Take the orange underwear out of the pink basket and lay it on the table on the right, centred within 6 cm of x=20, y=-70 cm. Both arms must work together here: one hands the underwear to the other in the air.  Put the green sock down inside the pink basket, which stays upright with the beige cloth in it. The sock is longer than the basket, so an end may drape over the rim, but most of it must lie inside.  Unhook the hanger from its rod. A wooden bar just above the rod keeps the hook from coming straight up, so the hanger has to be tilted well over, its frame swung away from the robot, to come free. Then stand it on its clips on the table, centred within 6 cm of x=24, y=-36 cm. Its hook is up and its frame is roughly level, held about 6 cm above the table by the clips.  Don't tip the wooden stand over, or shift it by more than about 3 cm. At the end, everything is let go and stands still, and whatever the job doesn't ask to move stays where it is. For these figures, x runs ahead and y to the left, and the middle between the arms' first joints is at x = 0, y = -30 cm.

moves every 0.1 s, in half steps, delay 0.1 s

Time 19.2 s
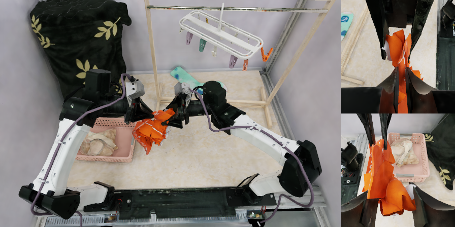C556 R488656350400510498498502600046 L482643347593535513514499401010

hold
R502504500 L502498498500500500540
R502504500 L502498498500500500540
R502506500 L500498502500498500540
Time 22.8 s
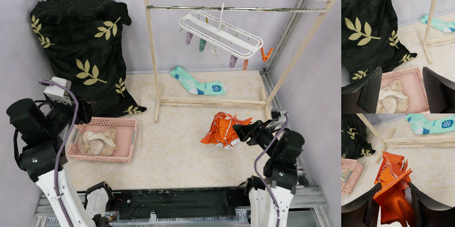C556 R563669348460513591581551528040 L424628352523516596597507476062

R549558486484516505490 L442502501506466495500
R555564487484516503490 L442502497506464495500
R549570486484512501490 L442500497506466497500
R551574486484510501490 L442500493508464497500
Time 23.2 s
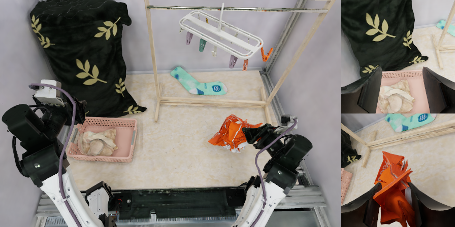C556 R574675347475519595584553512040 L417627351509513599599506490062

R533560491488504501490 L454500498506474497500
R533562493488502501490 L454502496506474497500
R535562493490504499490 L452500494506472497500
R551570494488510499490 L445500489508468497500
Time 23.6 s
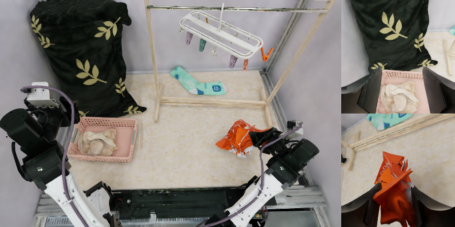C556 R583683346486526595585553498040 L411626349494510599600505505062

R541562495490508501490 L455502490506474499500
R539562495490508499490 L453502488508472499500
R543562494488510495490 L451502488508472499500
R559572491487518493490 L445502483508468497500
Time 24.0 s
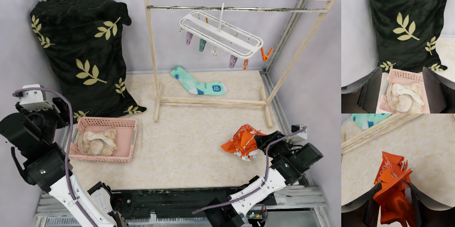C556 R590691345493532594583554488040 L406625346483508598598504517062

R551558494489514491490 L455500488506474499500
R555562495487514489490 L453500484508472499500
R557564493483516485490 L450500480508470499500
R565574490479520484490 L442500473508464499500
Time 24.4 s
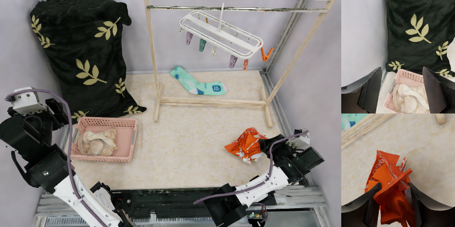C556 R597699344501539592582552477040 L400624343470505595595503530062

R569582486475522484490 L440500469508462499500
R568578484475522482490 L444502471508466499500
R562572483475520482490 L448504471506468499500
R554562485479516482490 L456504476506474501500
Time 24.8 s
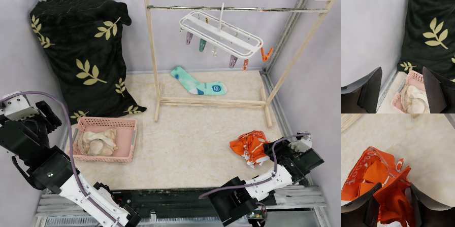C556 R606710343513550586580546461040 L391624337452503588588502548062

R537542489485510483490 L462504479504476500500
R525528492491504485490 L464506479504478500500
R515520493493500487490 L466506481504480500500
R506518495495498492490 L469506483504482500500
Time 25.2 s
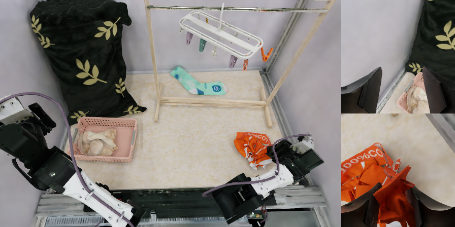C556 R610713342520553583579541455040 L388623334444502583583501556062

R502520496495498494490 L473506486504484500500
R500520496496498496490 L475506488504486500500
R500516496496498496490 L475506486504486500500
R500512498 L475506486502486500500
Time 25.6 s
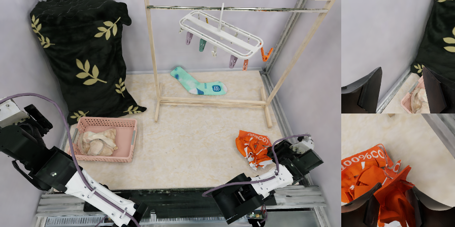C556 R611714341521553582580539454040 L385623332438501579579501562062

R498506498 L479506490502490500500
R498504500 L484506497502492500500
L488506499
L490506501
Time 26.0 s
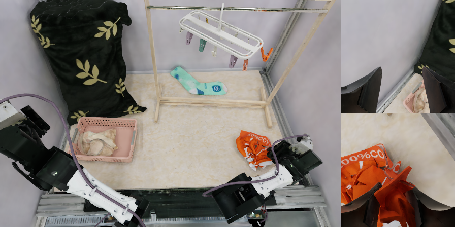C556 R611715341521553582581537455040 L383624330435502576576501565062

L490506501
L492506503
L494504503
L496502502
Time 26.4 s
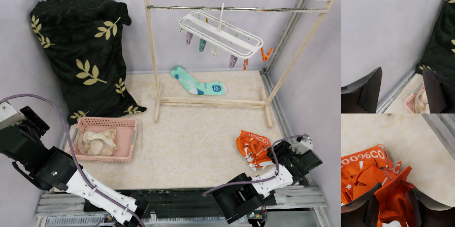C556 R611715341521553582581537455040 L382624330434502575575500566062

hold
hold
hold
hold
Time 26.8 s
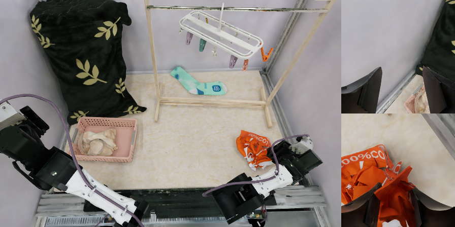C556 R611715341521554582581537455040 L382624330434500575575500566062

hold
hold
hold
hold
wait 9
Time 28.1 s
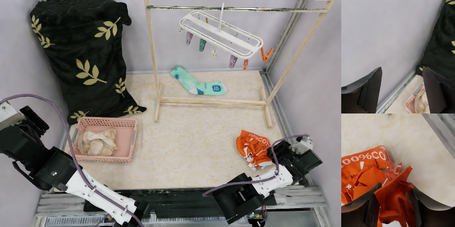C556 R611715341521554582581537455040 L382624330434500575575500566062

hold
hold
hold
hold
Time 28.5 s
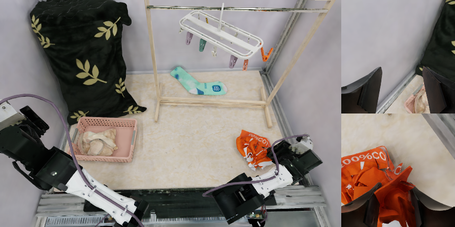C556 R611715341521554582581537455040 L382624330434500575575500566062

hold
hold
hold
hold
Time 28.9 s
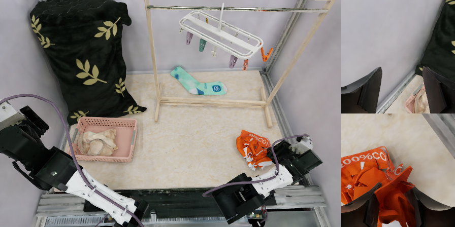C556 R611715341521554582581538455040 L382624330434500575575500566062

hold
hold
hold
hold
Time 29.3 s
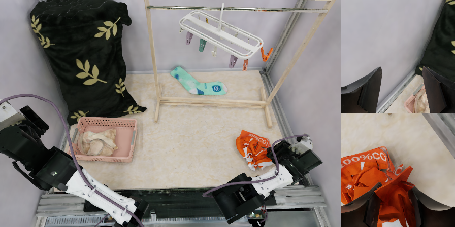C556 R611715341521554582581538455040 L382624330434500575575500566062

hold
hold
hold
hold
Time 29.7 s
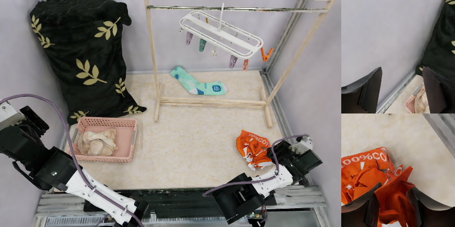C556 R611715341521554582581538455040 L382624330434500575575500566062

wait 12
R500500498500500500526
R500500498500500500526
R500500500500500500525
hold
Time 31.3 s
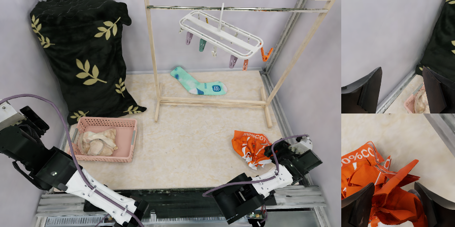C556 R611715341520554582581538455064 L382624330434501575575500566062

R502496502
R504496502
R502496502
R500462482
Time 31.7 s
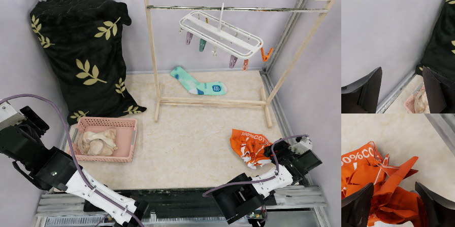C556 R611715341521554581581537455065 L382624330434501575575500566062

R497430462
R494390455504498494500
R485360467507492487500
R462356501512486479500
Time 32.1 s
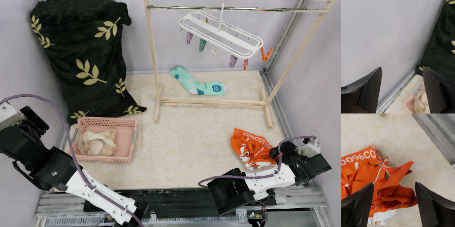C556 R614706335526554580579535450065 L382624330434501575575500566062

R450362524512486475500
R448362542515490471500
R458358547515496469500
R474354542517508471500
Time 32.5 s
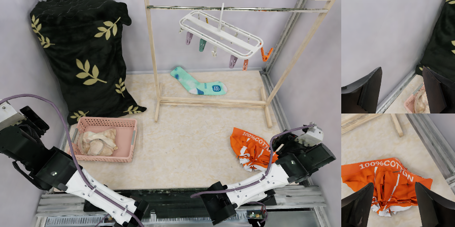C556 R605683340525544586591520463065 L382624330434501575575500566062

R491348537519516469500
R497344532523522470500
R502340528524524472500
R502344526526526478496
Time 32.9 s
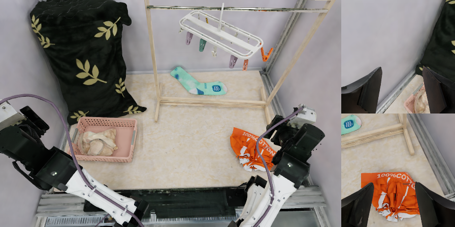C556 R597666345524536590595509470065 L382624330434501575575500566062

R502348524526526482500
R496348520525526484494
R490344517527526486500
R485344511527526492494
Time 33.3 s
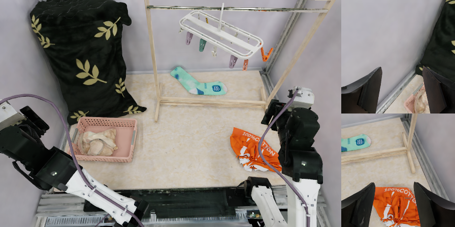C556 R589643352524523594597500475059 L382624330434501575575500566062

R483350509524526496500
R481356506520526498493
R477362506520524500500
R471370516518520500494
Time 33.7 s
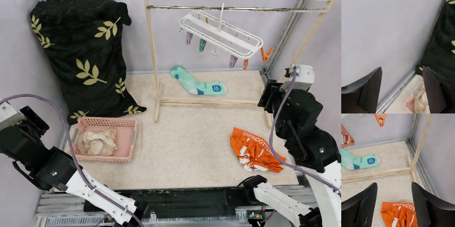C556 R579620355523512596597499477051 L382624330434501575575500566062

R466378523518518500500
R456392542516514499500
R445402555514508497500
R446424564514506499500
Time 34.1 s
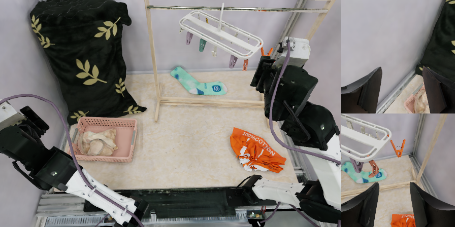C556 R569604363526506596597499474049 L382624330434501575575500566062

R450438564514502501500
R452450562514500501500
R475448534515500507500
R475450538515496509500
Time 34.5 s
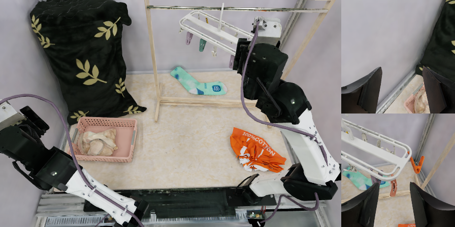C556 R559601373526504597597494475049 L382624330434501575575500566062

R470458548515496509500
R460462565513494507500
R465472555511496507500
R463476557510494505500
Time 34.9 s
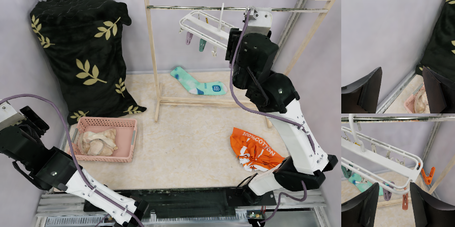C556 R553599383524502597597495476049 L382624330434501575575500566062

R465472557511494507500
R467462559515494509500
R472466550513496509500
R474472546511496507500
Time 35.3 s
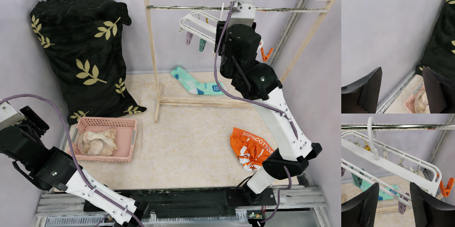C556 R546599392521501598598495479049 L382624330434501575575500566062

R479470536511496507500
R485466533511498507500
R488468527511498507500
R492470523511498507500
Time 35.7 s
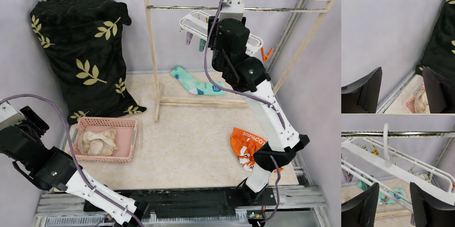C556 R542599398519500598598496481049 L382624330434501575575500566062

R496476518509498507500
R499474516509500507500
R499470516511500507500
R497472514509500507500
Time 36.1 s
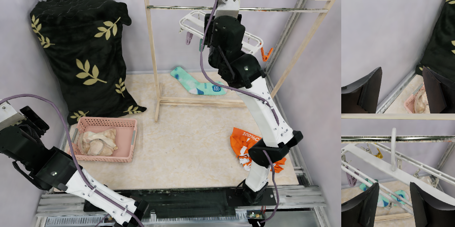C556 R540599401518500598598496482049 L382624330434501575575500566062

R497476516507500507500
R501476510507500507500
R506482504506500504500
R510488499
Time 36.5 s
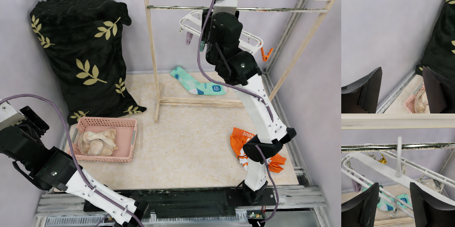C556 R538597403518498598598498482049 L382624330434501575575500566062

R510488499
R510488499
R510488497
R508488497
R506488497
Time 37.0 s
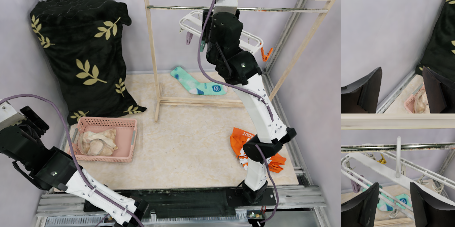C556 R539597404518498598598498482049 L382624330434501575575500566062

R504488494
R504488494
R504488494
R503490494
R503490494
R503490494
R502490496
R502490496
R502492496
R502494496
hold
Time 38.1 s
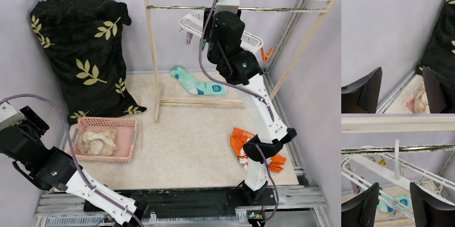C556 R539595403518497598598499482049 L382624330434501575575500566062

hold
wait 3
R507518517498496500500
R514530529498492500500
R514532529498492500500
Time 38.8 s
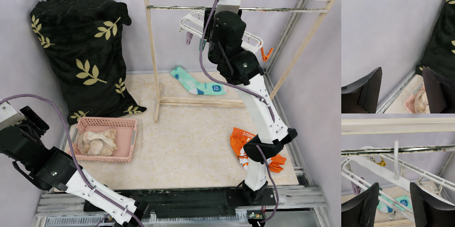C556 R540596404517497598598499483049 L382624330434501575575500566062

R507526535500492502500
R495518536502490504500
R493520540500490502500
R493524536498494502500
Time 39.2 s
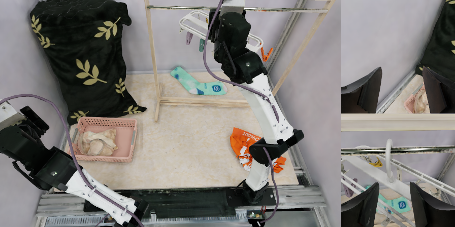C556 R543598407515497599599499485049 L382624330434501575575500566062

R489524533498494502500
R485526535
R486530541
R488532543
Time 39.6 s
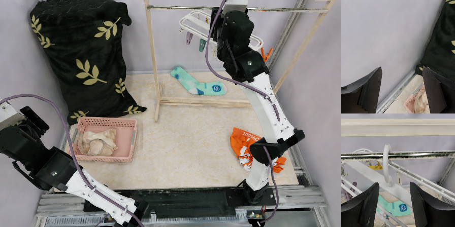C556 R545597409513495599599500487049 L382624330434501575575500566062

R486534547494498499500
R484530543
R485526535
R488524527
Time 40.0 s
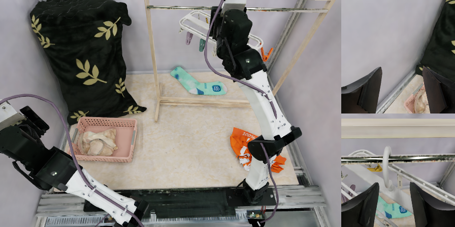C556 R544599413513495599599499487049 L382624330434501575575500566062

R488524521
R490524521
R490526521
R490526521
R490524521
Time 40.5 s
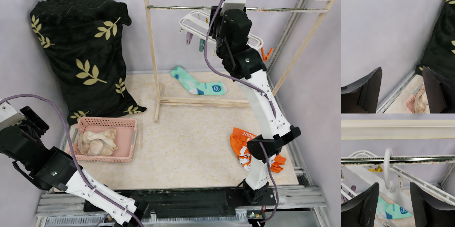C556 R544599413513496599599500487049 L382624330434501575575500566062

R491520515
R495510508
hold
R503494494
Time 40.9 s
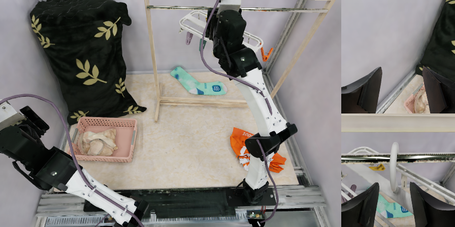C556 R543602416512498599599499488048 L382624330434501575575500566062

R503494494
R504496496
R502496496
R502498496
R502498496
R502498496
R502498496
R502498496
R502498496500500500460
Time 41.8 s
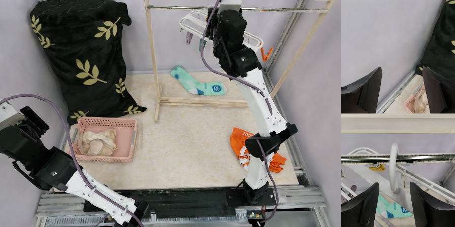C556 R543602416512498599599499488048 L382624330434501575575500566062

R502498496500500500460
R502498496500500500464
R502498498500500500490
R502498498500500500494
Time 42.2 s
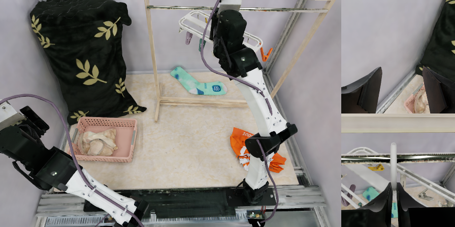C556 R543602416512498599599499488006 L382624330434501575575500566062

R502498498500500500494
R502496498500500500494
R502492500514500499494
R502488504528498498494
R501486510545498496494
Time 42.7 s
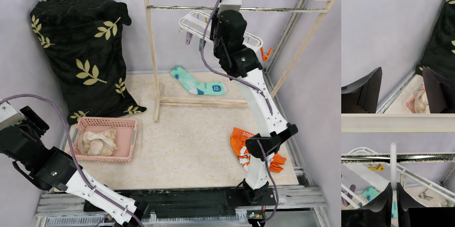C556 R543602416511494599599501489006 L382624330434501575575500566062

R501484512553496493494
R500482520559498493494
R498482522561498493494
R498480520563500491494
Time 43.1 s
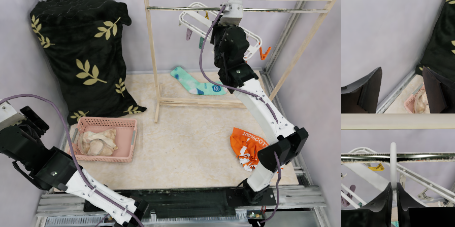C556 R544602417509472595600501491006 L382624330434501575575500566062

R497478516565500492494
R497476512565500492494
R495476512569498492494
R493476507571498490494
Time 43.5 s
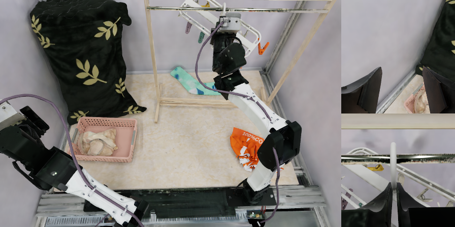C556 R544601420509451587600501491006 L382624330434501575575500566062

R494478503571498490494
R492482499569498490494
R492486497567498490494
R493488493551500490494
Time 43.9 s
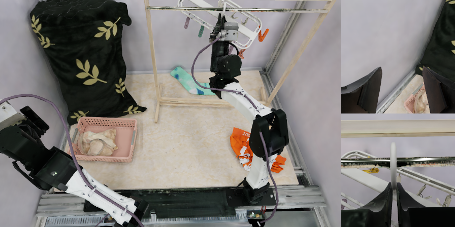C556 R544599423507428569600502492006 L382624330434501575575500566062

R493488489535500491494
R495490486521500494494
R495488486514500495494
R495490488512502495494
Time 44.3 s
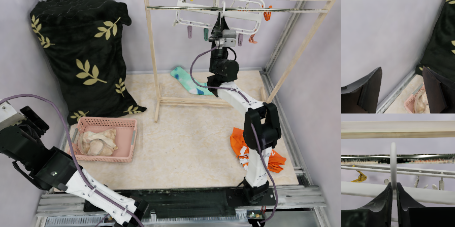C556 R544598423505419558600502493006 L382624330434501575575500566062

R495494492510502495494
R495496494508502495494
R494500497
R496502502
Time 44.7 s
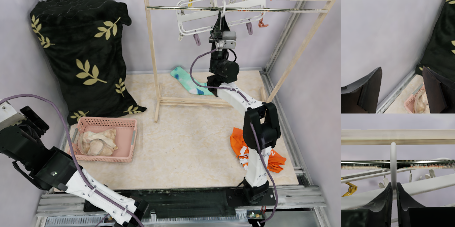C556 R544597422504416554600500493006 L382624330434501575575500566062

hold
hold
hold
hold
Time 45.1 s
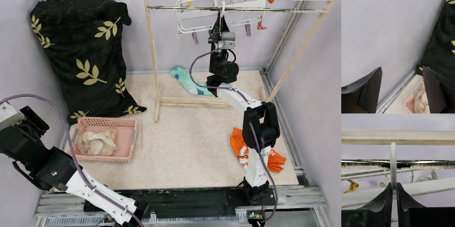C556 R543597422503416553600499492006 L382624330434501575575500566062

hold
hold
hold
hold
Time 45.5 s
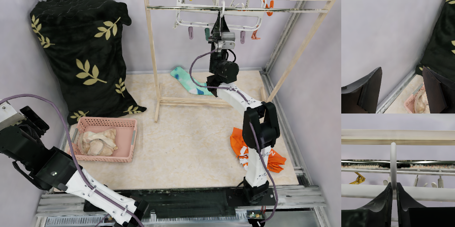C556 R543597422503416553600499492006 L382624330434501575575500566062

hold
hold
hold
hold
